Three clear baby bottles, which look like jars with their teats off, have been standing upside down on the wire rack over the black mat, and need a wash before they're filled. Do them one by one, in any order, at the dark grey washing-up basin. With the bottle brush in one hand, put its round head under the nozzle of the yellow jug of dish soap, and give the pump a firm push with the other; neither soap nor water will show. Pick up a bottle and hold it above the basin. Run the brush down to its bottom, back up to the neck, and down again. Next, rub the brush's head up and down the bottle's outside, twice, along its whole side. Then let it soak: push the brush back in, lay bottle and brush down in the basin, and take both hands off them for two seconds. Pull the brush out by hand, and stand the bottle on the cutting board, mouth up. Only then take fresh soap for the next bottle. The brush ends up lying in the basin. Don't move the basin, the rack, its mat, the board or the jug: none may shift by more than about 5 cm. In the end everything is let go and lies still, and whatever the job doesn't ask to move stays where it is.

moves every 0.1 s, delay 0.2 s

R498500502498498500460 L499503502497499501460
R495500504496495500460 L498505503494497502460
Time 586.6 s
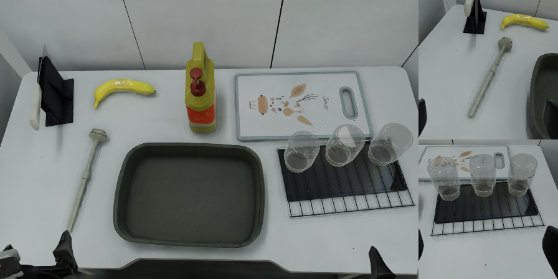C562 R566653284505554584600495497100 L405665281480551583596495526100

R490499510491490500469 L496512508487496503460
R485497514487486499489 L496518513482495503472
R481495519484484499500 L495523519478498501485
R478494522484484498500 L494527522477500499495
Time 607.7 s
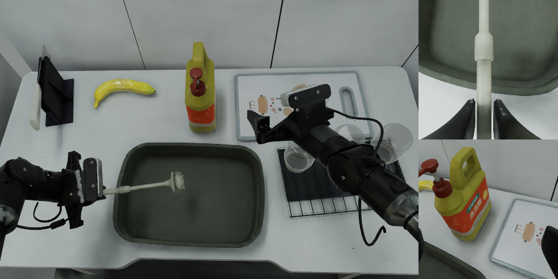C562 R518647349463548580593510537098 L423685320537590523517518403015

R536504482510511507500 L503499495
R533512484510510505500 L503499495
R530517485509510504500 L502499497
R524523488506509502500 L501500498
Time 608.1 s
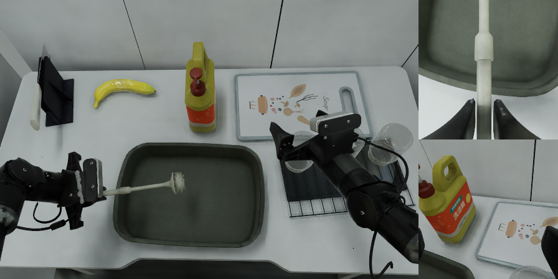C562 R529651342470538588596512527098 L424685319538590522517517403015

R520526491505508500500
R515530494503507498500
R509535496501505496500
R505538497499504494500
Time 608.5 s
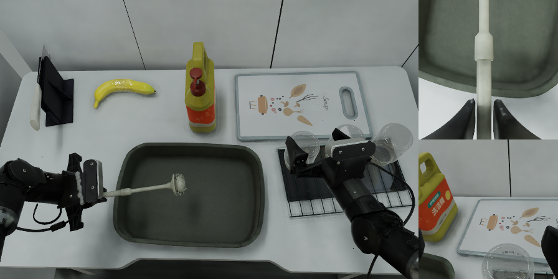C562 R537660339479534592598511518098 L424685319538590522516517403015

R503535498498503494500
R502526499499502495500
R501521499500501495500
R501518499500501495500
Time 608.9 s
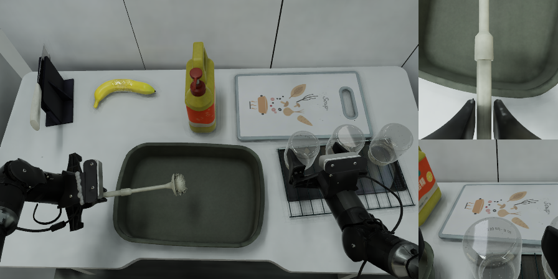C562 R539672338486538591599506513098 L424685319538590522516517403015

R501517498500501495500
R501514499499501496500
R500512499500500497500
R500509499500500498500
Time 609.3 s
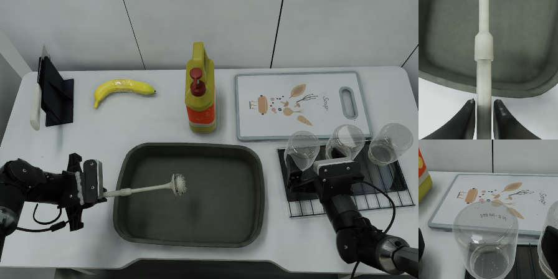C562 R539678338489539591599501512098 L424685319538590522516517403015

R499508498500500498500
R498508498500500498500
R499509498500500497500
R500508499
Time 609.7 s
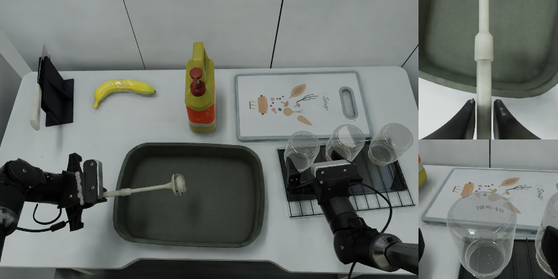C562 R539681338490540591599498511098 L424685319538590522516517403015

R500505499
R500503499
hold
hold
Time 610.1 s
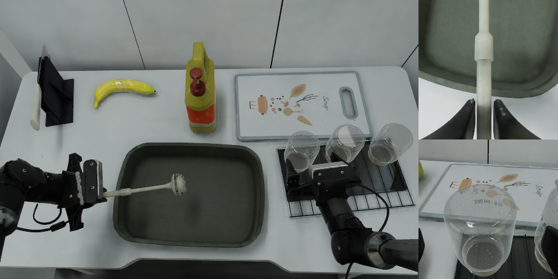C562 R539683338492541591599496511098 L424685319538590522516517403015

hold
hold
R498500499
R498500499
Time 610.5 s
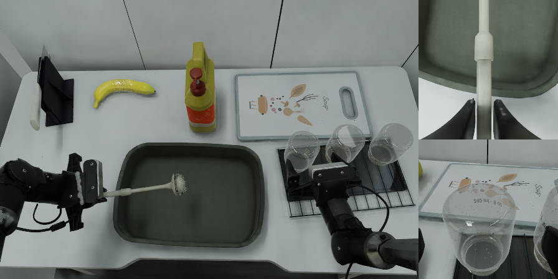C562 R539684338492541591599496511098 L424685319538590522516517403015

R498500499
hold
hold
hold
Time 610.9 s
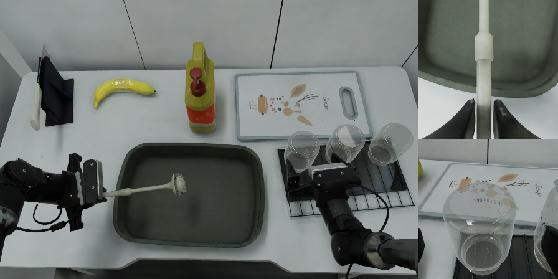C562 R539684338492540591599496511098 L424685319538590522516517403015

R499503502
R498507504
R497515511
R496520518
R494517525
R494512530
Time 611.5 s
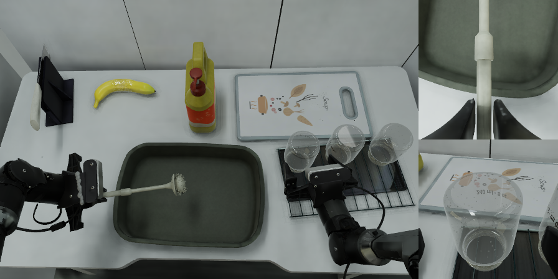C562 R538690339491542590599494512098 L424685319538590522516517403015

R495506527
R497503522
R499499515501500501460
R501497510501500501460
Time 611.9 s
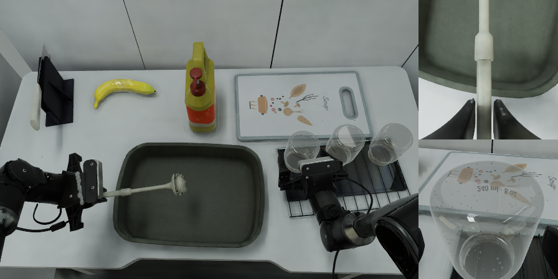C562 R536694346491542590599495513098 L424685319538590522516517403015

R501497507501501501469
R501497505501501501480
R501497505501501501480
R501497505501501500480
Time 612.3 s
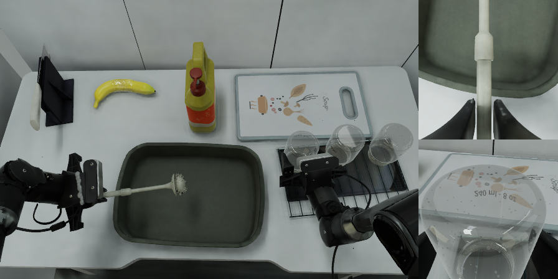C562 R536694347490542590599495513075 L424685319538590522516517403015

R501492504
R501487503
R500474501500501503490
R499461501501502505490
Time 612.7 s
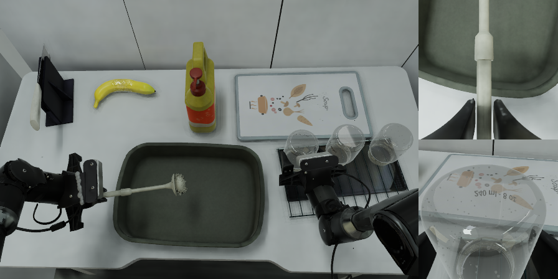C562 R536694348490542590599496513075 L424685319538590522516517403015

R495459498500504512490
R491462495499505518490
R487469492498505523490
R485473492498505525490
